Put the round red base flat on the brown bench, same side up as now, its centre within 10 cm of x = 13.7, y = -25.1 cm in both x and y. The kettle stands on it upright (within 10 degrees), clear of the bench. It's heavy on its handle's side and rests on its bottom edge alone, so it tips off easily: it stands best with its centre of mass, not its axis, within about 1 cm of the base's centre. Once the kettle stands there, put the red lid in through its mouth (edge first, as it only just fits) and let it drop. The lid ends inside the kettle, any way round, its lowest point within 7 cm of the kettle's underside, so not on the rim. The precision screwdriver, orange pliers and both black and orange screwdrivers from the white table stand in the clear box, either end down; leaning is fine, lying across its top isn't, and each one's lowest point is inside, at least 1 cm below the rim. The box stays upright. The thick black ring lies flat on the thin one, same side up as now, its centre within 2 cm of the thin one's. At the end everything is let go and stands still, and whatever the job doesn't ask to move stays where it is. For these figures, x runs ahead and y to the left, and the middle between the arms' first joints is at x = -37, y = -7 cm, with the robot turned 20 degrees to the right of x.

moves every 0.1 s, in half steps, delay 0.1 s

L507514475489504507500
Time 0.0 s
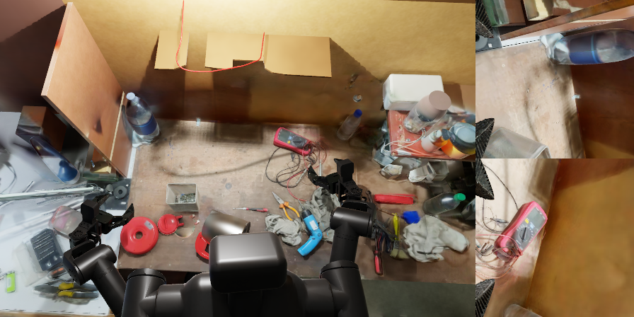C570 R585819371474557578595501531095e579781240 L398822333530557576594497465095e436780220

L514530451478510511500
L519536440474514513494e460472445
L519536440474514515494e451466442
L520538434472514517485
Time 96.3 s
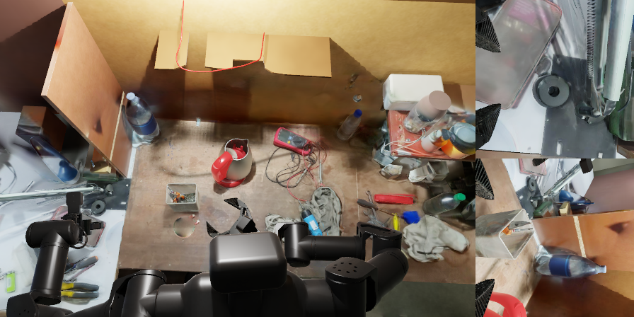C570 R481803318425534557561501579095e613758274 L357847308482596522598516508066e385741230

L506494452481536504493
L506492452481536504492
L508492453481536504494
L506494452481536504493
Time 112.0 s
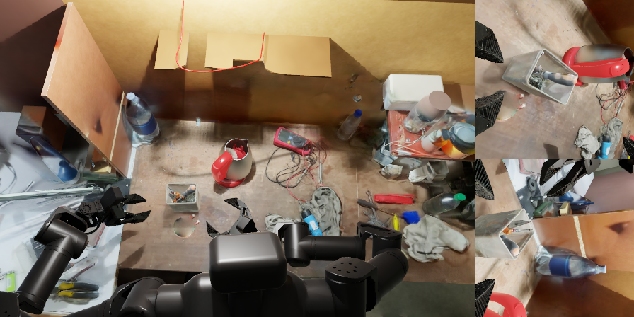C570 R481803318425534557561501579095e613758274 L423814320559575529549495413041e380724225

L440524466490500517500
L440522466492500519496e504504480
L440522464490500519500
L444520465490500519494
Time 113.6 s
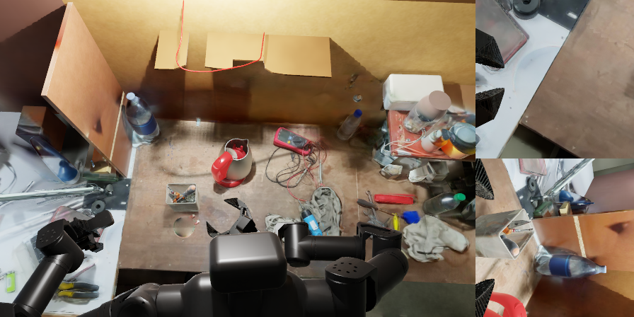C570 R481803318425534557561501579095e613758274 L375833291502600502547501412028e380720220

L442526467490500517500
L442528465490500517500
L440528462490500517500
L442530461490502517500
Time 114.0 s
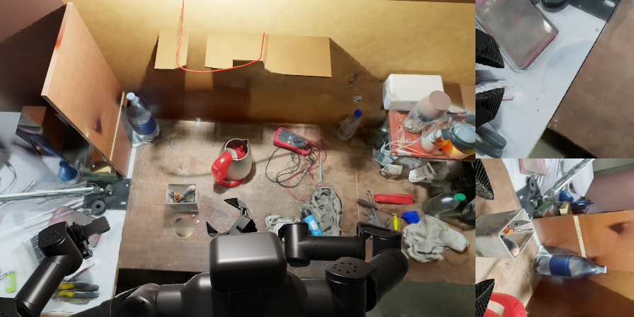C570 R481803318425534557561501579095e613758274 L363839285490599496546501411028e380720223

L442530463490502517500
L467518476493500509500
L472520480495500507500
L468526482495500509500
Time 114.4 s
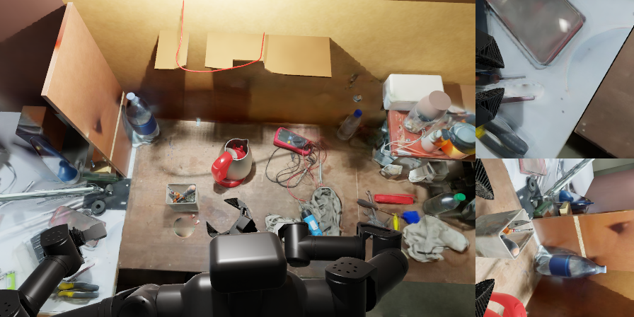C570 R481803318425534557561501579095e613758274 L355844279481598491545500411028e379719227

L468526478493500509500
L479514489497500506500
L489516495
L494520497
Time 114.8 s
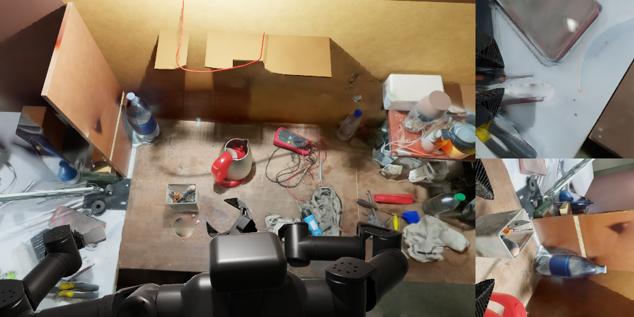C570 R481803318425534557561501579095e613758274 L350848276476596488545500411028e378719233

L494518497
L494516497
L494512499
L494510499
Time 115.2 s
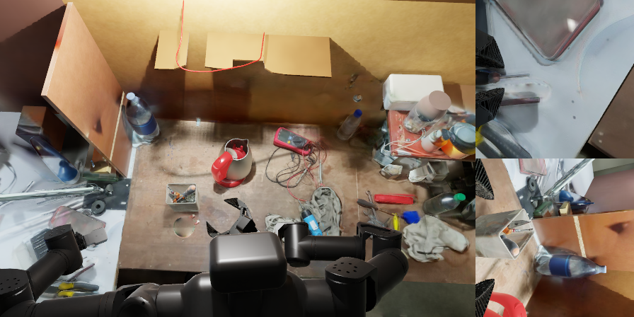C570 R481803318425534557561501579095e613758274 L350852276476596488545500411028e378718239

L494512499
L495514495498500502500e501492542
L495508495e502494532
L494500499
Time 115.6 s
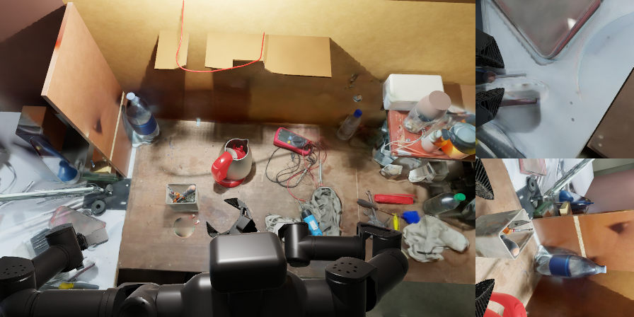C570 R481803318425534557561501579095e613758274 L350855276476596488545500411028e378717245

L496500502
hold
hold
hold
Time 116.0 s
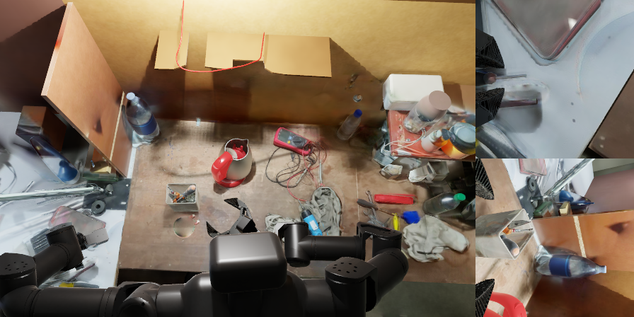C570 R481803318425534557561501579095e613758274 L349855276476596488545500411028e378716247

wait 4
L498504500
L496510500
L496506498
L494506497498498502500
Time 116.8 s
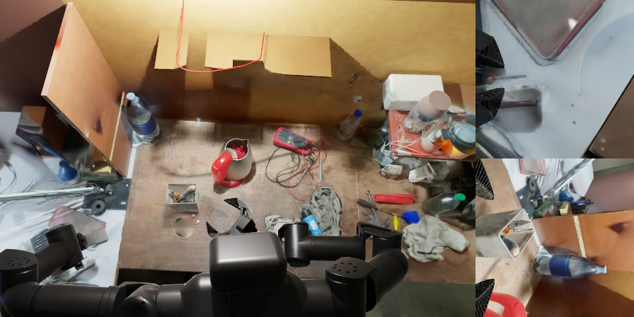C570 R481803318425534557561501579095e613758274 L349856276476596488545500411028e378716249

L496510500
L496506502
L496508498500500500495
L496512500500500500495
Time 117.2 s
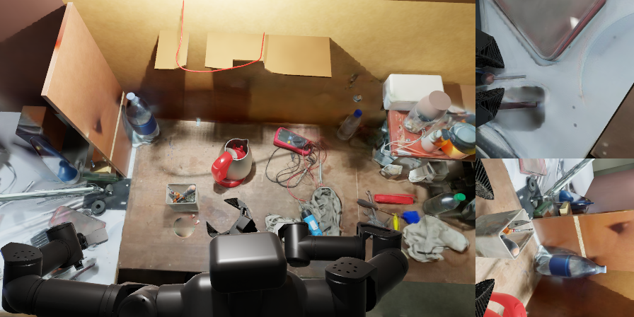C570 R481803318425534557561501579095e613758274 L348857276475596487546500411027e378716253

L496508500
L498506498
L500510500
L500508500
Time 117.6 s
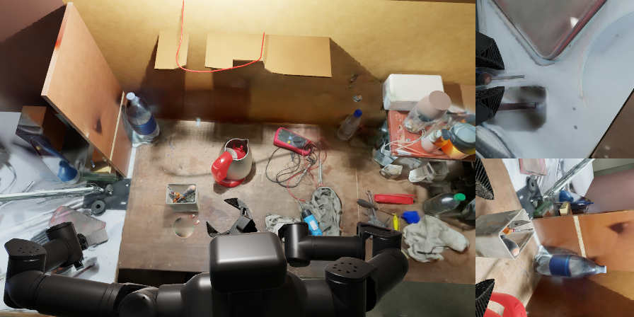C570 R481803318425534557561501579095e613758274 L348859276475596487547500411024e379717255

L500508500
L500510500
L500508502
L498506500
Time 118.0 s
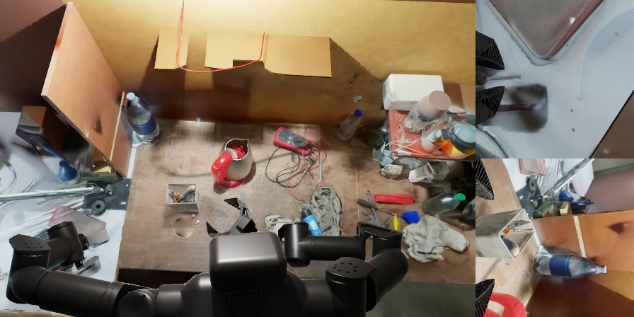C570 R481803318425534557561501579095e613758274 L348861276475596487546500411024e380718258

L500508500
L500508500
L500508500
L500500500
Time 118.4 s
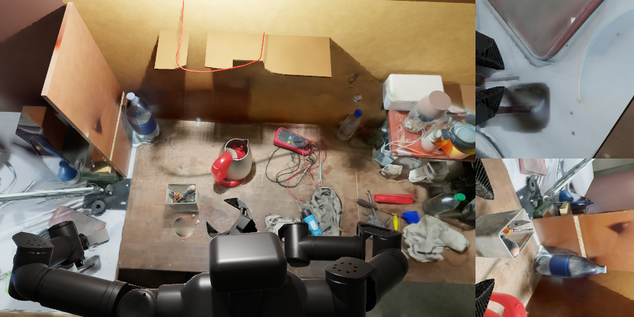C570 R481803318425534557561501579095e613758274 L347862276475596487547500411024e380719259

L500500500
hold
hold
L500498498
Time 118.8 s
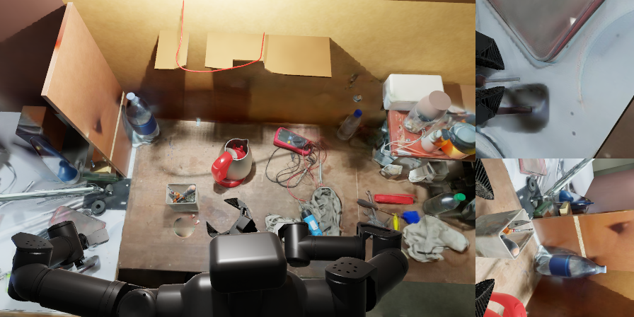C570 R481803318425534557561501579095e613758274 L347862276475596487546500411024e380719259

L500496498
L500496500500500502477
L502498500500500500477
L504500500500500500485
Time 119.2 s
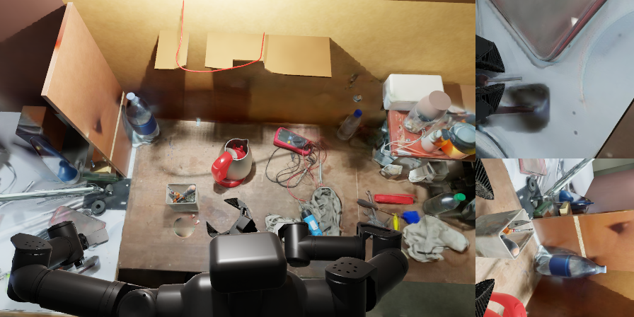C570 R481803318425534557561501579095e613758274 L347861276475596487546500411010e380719258

hold
hold
hold
L500470502
L500440502
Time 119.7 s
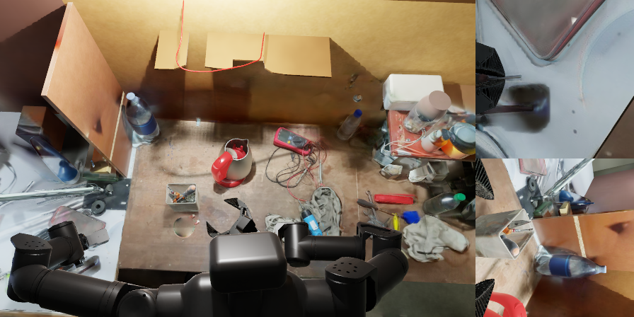C570 R481803318425534557561501579095e613758274 L347860275474596486546500411004e380719255

L505434507
L512460518506496497497
L514456520509494495497
L502464514
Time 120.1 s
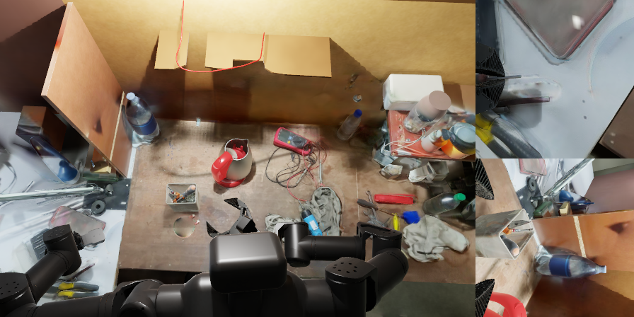C570 R481803318425534557561501579095e613758274 L347849275474596486545499411004e378720235

L500490500
hold
hold
L535474514505500493497
L567446528510500483497
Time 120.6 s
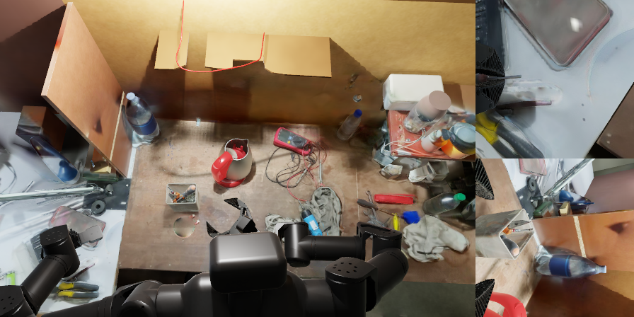C570 R481803318425534557561501579095e613758274 L348845277476596487546500411004e379721228

L580434540513500477497
L578434542513500477497
L577434544515500480497
L580432542513500479497
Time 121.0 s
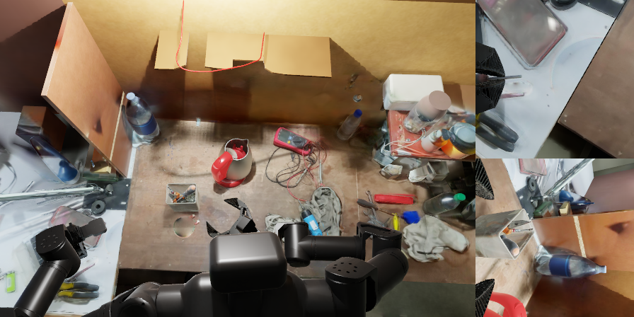C570 R481803318425534557561501579095e613758274 L364833284491599495546500411004e382722217

L578432540513502479497
L575432543515502480497e516516470
L577430544515500478497e515522476
L581428548515500476497
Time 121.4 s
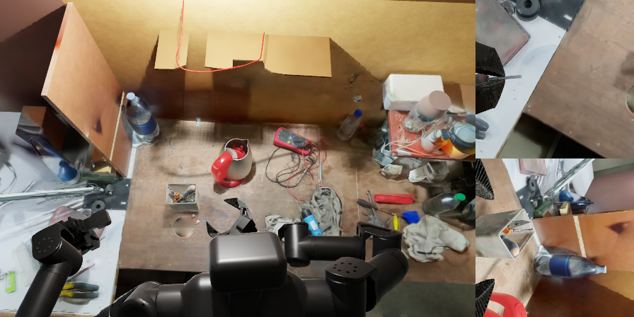C570 R481803318425534557561501579095e613758274 L381819291507600503546499411004e384724211

L579428548515502478497
L577428546515502478497
L577426546515502476497
L577426548515502476497
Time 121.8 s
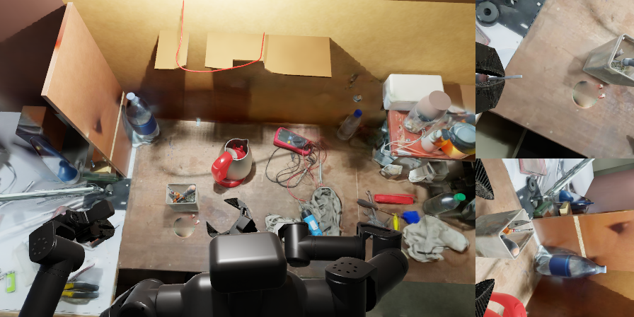C570 R481803318425534557561501579095e613758274 L398805300525596512545499411004e386727209

L577424548515502474497
L577424548515502474497
L569432547515500476497
L565440542515502476497
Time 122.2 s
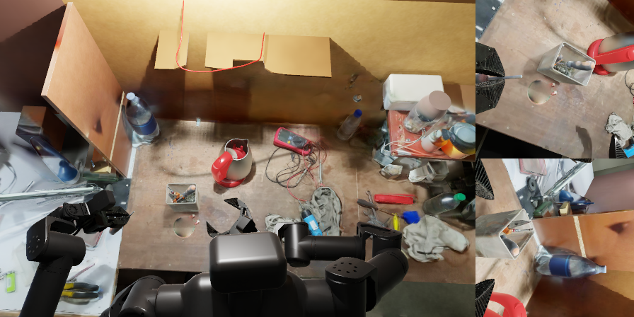C570 R481803318425534557561501579095e613758274 L415790308544588520544499410004e386731211

L560452538513502477497e506532519
L554462535511502479497e506532519
L556466535513502477497
L556472535513502477497
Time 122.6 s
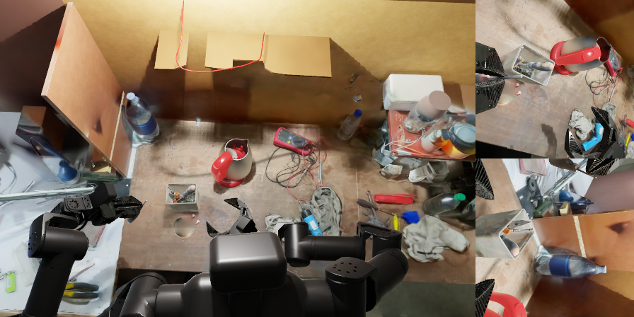C570 R481803318425534557561501579095e613758274 L428781316558577527543499410004e387737215

L558482535513502475497
L558488535513502473497
L558498533514502471497
L558506535516502472497
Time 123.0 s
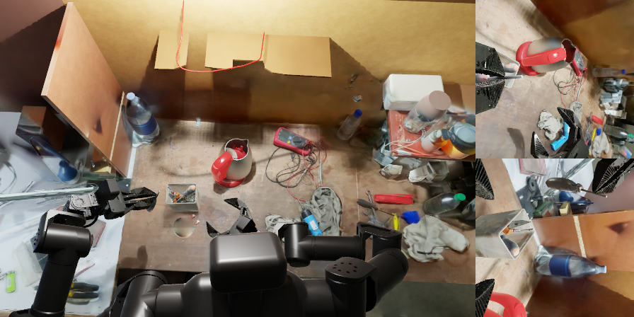C570 R481803318425534557561501579095e613758274 L440778323571562532541500409004e389743217

L553514531513502473497
L543514525509502477497
L536512520508502481497
L521506513505502489497
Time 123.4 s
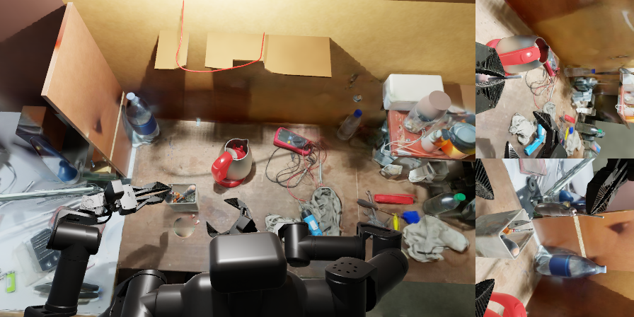C570 R481803318425534557561501579095e613758274 L450780328582545536540501408004e393750219

L515506510503500490497
L517504512505500491497
L519506510505500491497
L515504510505500493497
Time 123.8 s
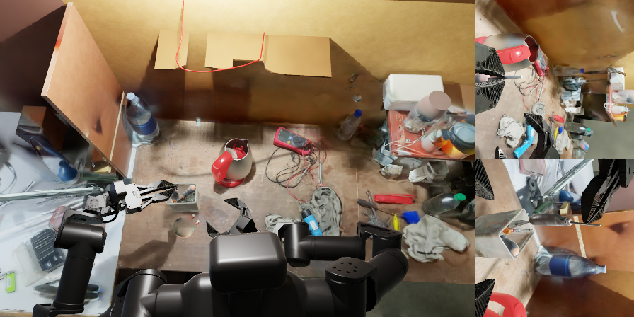C570 R481803318425534557561501579095e613758274 L454781330585538537539502408004e395753220

L511504509503500494497
L509504509503500494497
L511504509503500494497
L511504507503500494497
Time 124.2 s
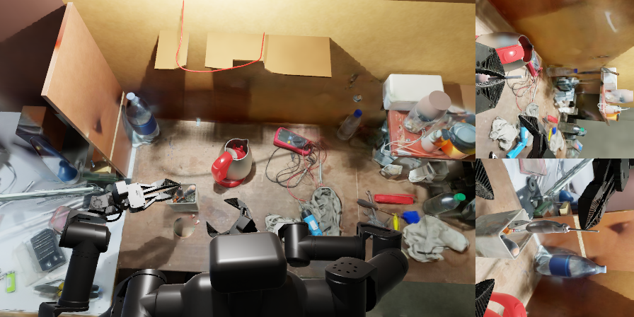C570 R481803318425534557561501579095e613758274 L456782332586534537539502408004e397756221

L507502507
L502500504
Le508508501
Le508508501
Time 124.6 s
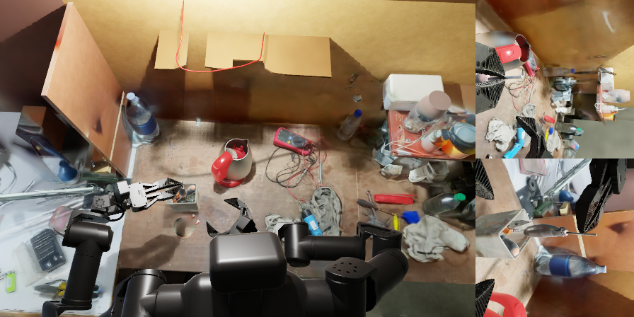C570 R481803318425534557561501579095e613758274 L458782333587532537539502408004e398757222

hold
hold
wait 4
L502530500500500498497
L502558500500502496497
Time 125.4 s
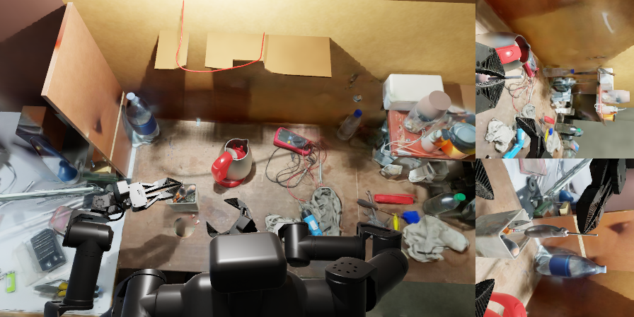C570 R481803318425534557561501579095e613758274 L458783333587531538539503408004e399759222

L500574498
L500572500
L500572500
L500572500
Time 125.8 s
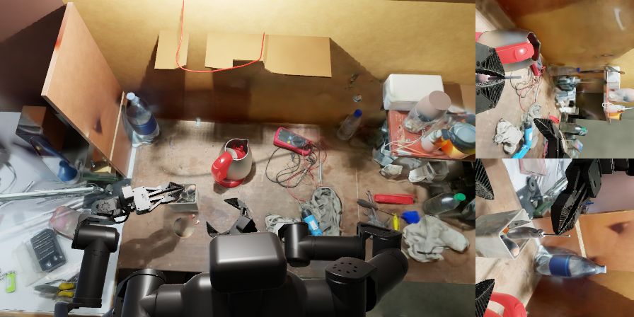C570 R481803318425534557561501579095e613758274 L458797333588530537538502408004e403763224

L500564500
L500556500
L500544500e523520509
L500526500e518514504
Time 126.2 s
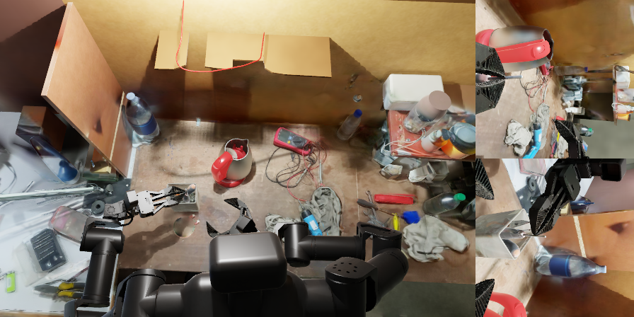C570 R481803318425534557561501579095e613758274 L458809333588530537538502408004e407767226

L500518502
L500522502
L500524500
L500518500
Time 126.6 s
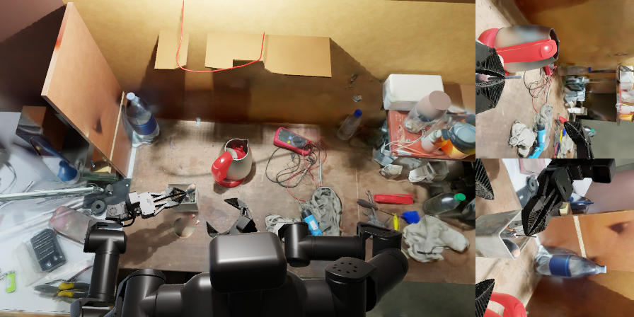C570 R481803318425534557561501579095e613758274 L458813333588530537538502408004e409769227

L500516500
L500516498
L500516498
L500514500
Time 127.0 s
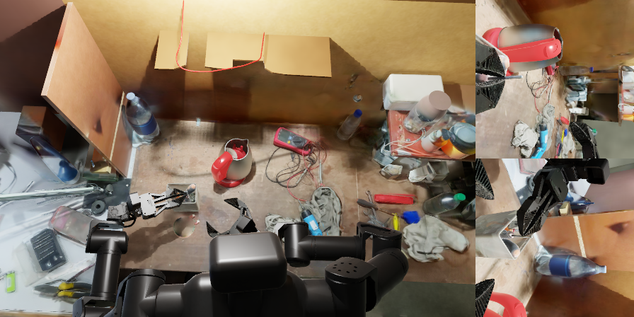C570 R481803318425534557561501579095e613758274 L458816333588530537538502408004e410770228

L500510500
L500506500
L500504498
hold
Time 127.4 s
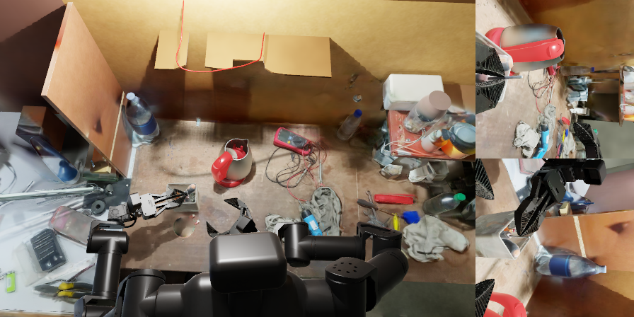C570 R481803318425534557561501579095e613758274 L458818333588530537538502408004e411771229

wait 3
L500502498500500498516
L500502498500500498516
L500500500498498500513
L500498502500500500506
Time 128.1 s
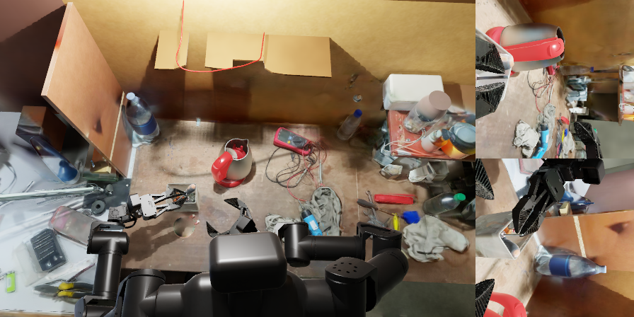C570 R481803318425534557561501579095e613758274 L458818333588529537539501408015e411770229

L483480494500500500511
L465464488500500500509
L456454483500500502530
L456454481500500502526
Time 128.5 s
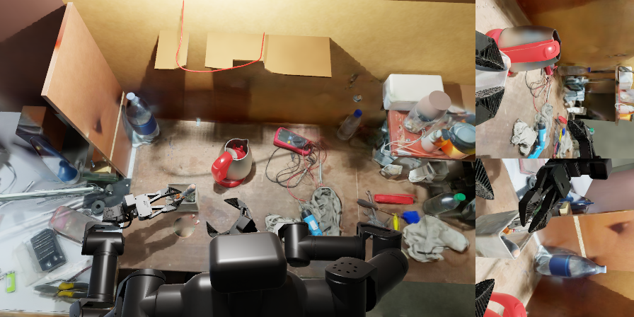C570 R481803318425534557561501579095e613758274 L454813331588529537539501408028e409768226

L454452480500500502540
L454452480500500502530
L454452480500500502540
L454454480500500500531
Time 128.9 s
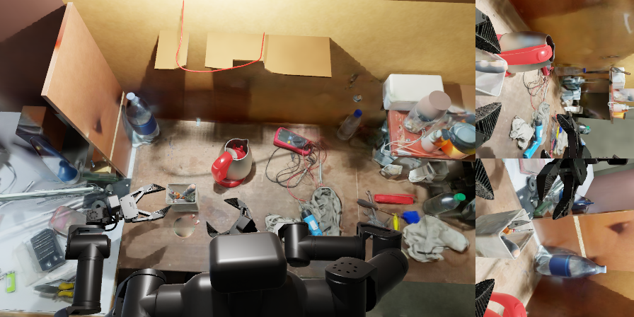C570 R481803318425534557561501579095e613758274 L445803327588529537538501408069e403763222

L473474489500500500521
L490494497500498502510
hold
hold
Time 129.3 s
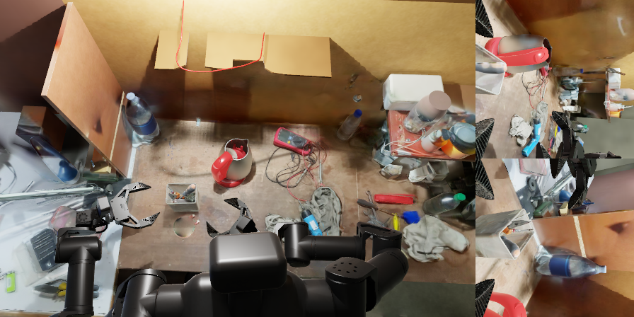C570 R481803318425534557561501579095e613758274 L440798325588529538539502408096e401760219

hold
hold
hold
hold
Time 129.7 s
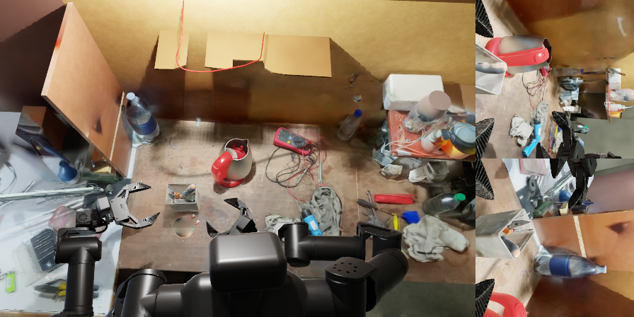C570 R481803318425534557561501579095e613758274 L440798325588529538539502408096e401760219

hold
hold
hold
hold
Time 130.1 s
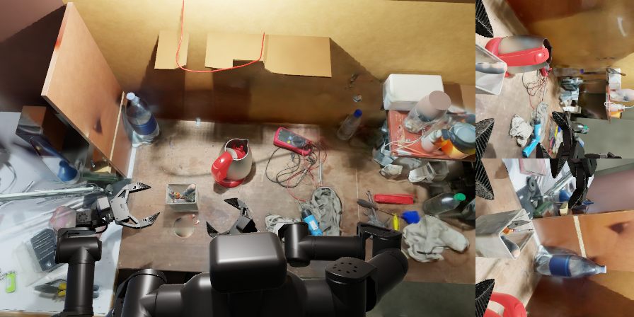C570 R481803318425534557561501579095e613758274 L440798325588529538539502408096e401760219

hold
hold
hold
hold
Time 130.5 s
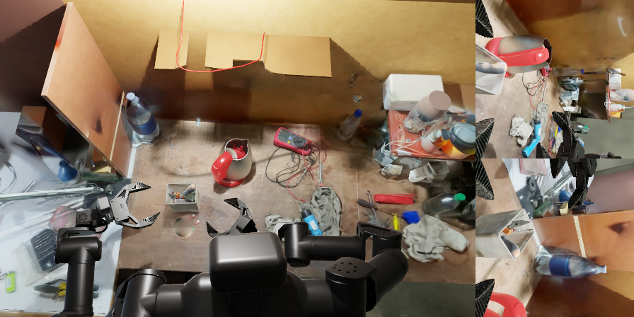C570 R481803318425534557561501579095e613758274 L440798325588529538539502408096e401760219

done
